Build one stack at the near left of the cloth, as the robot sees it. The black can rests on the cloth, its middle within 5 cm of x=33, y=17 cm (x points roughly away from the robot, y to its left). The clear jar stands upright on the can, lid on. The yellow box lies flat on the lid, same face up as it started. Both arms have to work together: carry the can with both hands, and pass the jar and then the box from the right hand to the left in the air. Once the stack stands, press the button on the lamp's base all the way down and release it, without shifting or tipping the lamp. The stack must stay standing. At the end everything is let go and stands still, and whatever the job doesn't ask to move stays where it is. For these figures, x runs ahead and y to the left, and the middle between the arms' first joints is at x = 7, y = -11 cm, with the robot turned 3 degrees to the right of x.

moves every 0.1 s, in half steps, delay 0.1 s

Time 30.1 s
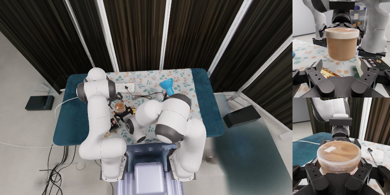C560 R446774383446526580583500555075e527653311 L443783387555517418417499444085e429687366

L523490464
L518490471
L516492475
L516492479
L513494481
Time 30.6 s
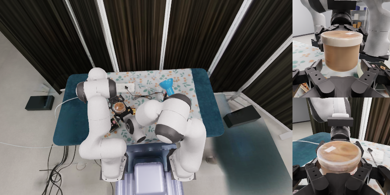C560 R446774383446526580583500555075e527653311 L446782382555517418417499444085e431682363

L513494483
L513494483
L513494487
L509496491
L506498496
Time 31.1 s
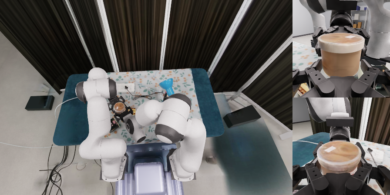C560 R446774383446526580583500555075e527653311 L448781378555517418417499444085e432679362

L504498500
hold
hold
hold
hold
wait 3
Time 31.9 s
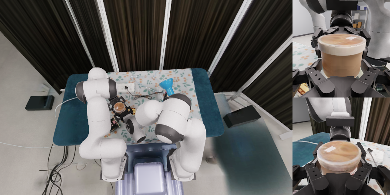C560 R446774383446525581583500555075e527653311 L448781378555518418417500444085e432678361

hold
hold
hold
L498500500500500500470
L498500500500500500470
L498500500500500500473
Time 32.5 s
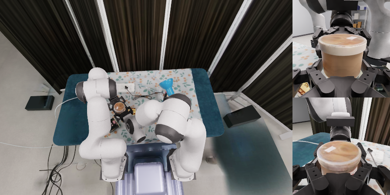C560 R446774383447526581583500555075e527653311 L448781378555518418417500444075e432678361

L498500500498500500480
L498500500498500500480
L498500500498500500480
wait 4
R500500502500500502514
R500500502500500502510
R500500502500500502510
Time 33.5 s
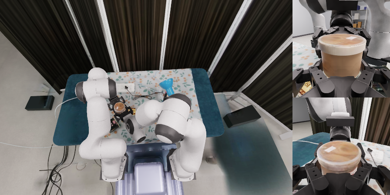C560 R446774383447525581583500555078e527653311 L448781378555518418417500444075e432678361

R500504500
R500506498
R500506498
R500506498
R500506498
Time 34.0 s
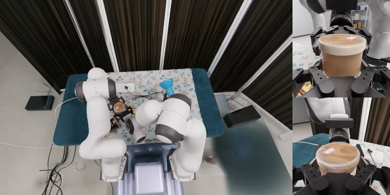C560 R446774383446524581583500555084e527653311 L448781378556517419417500444075e431679361

R500506498
R500506498
R500506498
R513506481
R525506462
R548504445492504501500 L496498500500494500490
R565496436488510505500 L490498501500488500490
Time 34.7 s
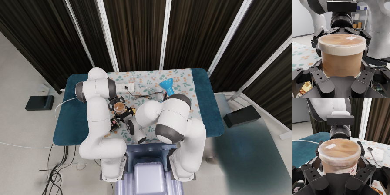C560 R447776380446526580583501556084e528653311 L448781378555517419417500444075e431679361

R562486448490512505500 L490498501500486500490
R565480467481518509500 L482498499500472500490
R565476485473522512500 L478498494500460498490
R568480499467528514500 L474500476502448498490
R572482507463532515500 L469502460502442498490
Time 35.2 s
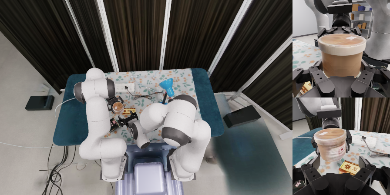C560 R457778372452536580588512547084e535649308 L444781378564516425424498435075e428678360

R571486517463536515500 L470504444504440500490
R567492523461538513500 L475500434506440500490
R560500530463540513500 L479498430510442501490
R554504536463540513500 L483496431512442501490
R543510543465540512500 L485498433512442503490
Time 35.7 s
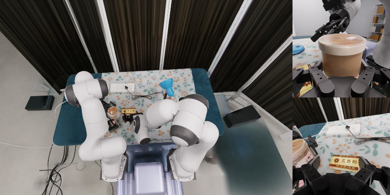C560 R469779376467551579594527521084e542647307 L436783368585514449449496414075e420674355

R537514549465542512500 L483498433512442503490
R521508538475530508500 L493496451512456503490
R512510533479526507500 L495506460512462503490
R506514527480524505500 L500516470512468503490
R504518524480524503500 L500522474510470505490
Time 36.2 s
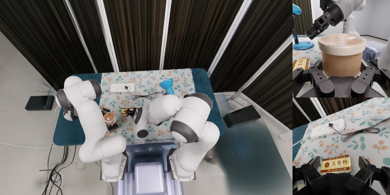C560 R475780381479561576594535498084e544647309 L432784359594515470470496405075e414669349

R500516522484518501500 L501520480510474503490
R498516522486516501500 L503522486510480503490
R497514518486514501500 L504524494510486503490
R497514518486512499500 L504528498510490505490
R497512518488512499500 L506530498508492503490
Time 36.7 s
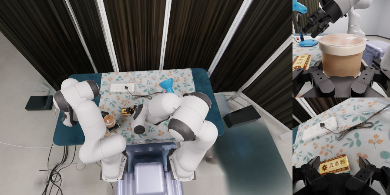C560 R476782383486567573591537483084e543647311 L431787356597516479479497402075e412669348

R497510518488512499500 L506530498508494503490
R497510516488512501500 L506532498508494503490
R495510516490510499500 L504530502508494503490
R495508514492506499500 L504524504508494503490
R493506512494502498500 L502518504508494503490
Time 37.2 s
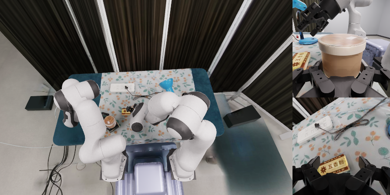C560 R476784385491570570589537475084e541648312 L432790355597516480480496402075e411671350

R493504512 L502514504508494503490
R495504510 L502512504510494503490
R495502510 L502512506510494503490
R495502510 L502510502508494503490
R495502508 L502506498
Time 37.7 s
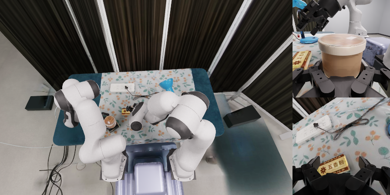C560 R476784385491572569590536474084e541648313 L431792356597517481481499402075e411672350

R498502504 L502504496
L502504496
L502504496
L502504496
L502504496
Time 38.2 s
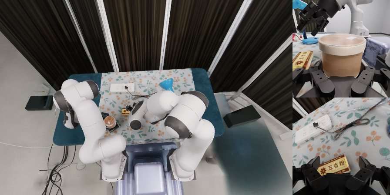C560 R476784386492572569590535474084e540648313 L432792356597517484483500401075e410671349

L502504496
L502504496
L502504496
L502504496
R500504502492512503500 L502500496498502500514
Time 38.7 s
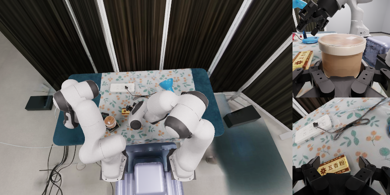C560 R476784386492572569590535474084e540649313 L432792356597518484483501401075e411671349

R502512506483526507500 L502496496498502500510
R499516510477534510500 L502496496498502500510
R497520516475538510500 L500492498
R495524518473540510500 L486486503
R493526516473542510500 L471482508
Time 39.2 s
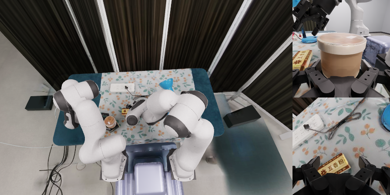C560 R476786386501580559580535451084e539649315 L432793356597518484483500401085e410671349

R489528511473542510500 L445474512
R487528507473540510500 L421464516
R486528505473540510500 L409450516
R484526503473540510500 L407438515494504496500
R484526503475540510500 L427416515492506495500
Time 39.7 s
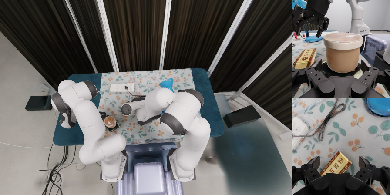C560 R475790388509590542560529425084e536651318 L422790359597520486485503401085e408670347

R486526503475540510500 L449398514492506495500
R490520501484528505500 L469412510492506497500
R492520501482528503500 L489404513492506497500
R492520499480532505500 L503398514492504497500
R492516499484526503500 L507412509490504497500
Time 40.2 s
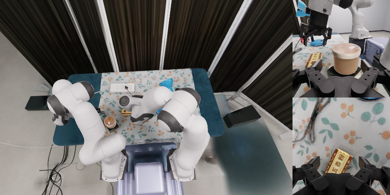C560 R472793388510596527539522411084e534653321 L417778363597519487486503401085e408666342

R492518501482528503500 L527416516492502497500
R490520499478532504500 L544420525492500497500
R488524499475534506500 L564436535492498497500
R486522501477532506500 L573448543492494497500
R488522501479528507500 L571462541492494497500
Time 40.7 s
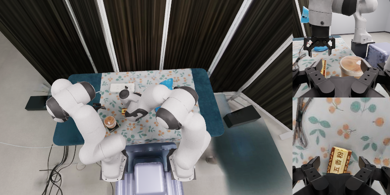C560 R471795388508599513519511402084e532655325 L423768368598519488487503401085e413660336

R490518497486518503500 L550476528492496497500
R490516497488514503500 L538482523492496499500
R490516495490510503500 L531484520494496500500
R488514495490510505500 L528484522494494500500
R490514495490508505500 L529482520494496500500
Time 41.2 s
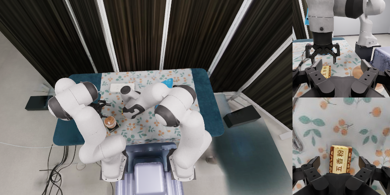C560 R469797389505600506508506401084e532657328 L431767373598518490490502401085e416658335

R490512497492506503500 L527482518494496500500
R492512497494506504500 L525482518
R490512497494506504500 L523482518
R490512497494506504500 L521482518
R490512497494504504500 L519484515
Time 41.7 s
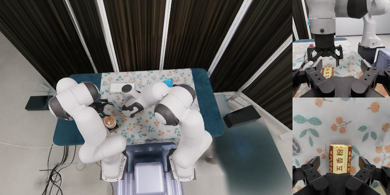C560 R468798389503600502503502400084e531658330 L435767375598518493492502400085e417657335

R490510497496502504500 L515484511
R492508497 L511484509
R492506497 L508482507
R494506496 L506482506
R494506496 L506482506
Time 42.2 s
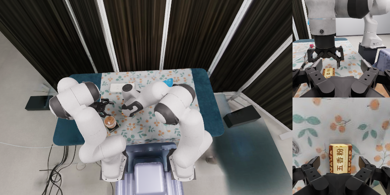C560 R468799389501600500501500400084e531658331 L436767376598518493492501400085e418657335

R494506498 L506484504
R496504498 L504486502
L500490500
L498494498
L496498496
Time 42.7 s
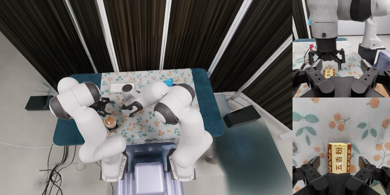C560 R467800388501600500502500400084e531659331 L437766377598518492492500400085e419656334

L498498496
hold
hold
hold
hold
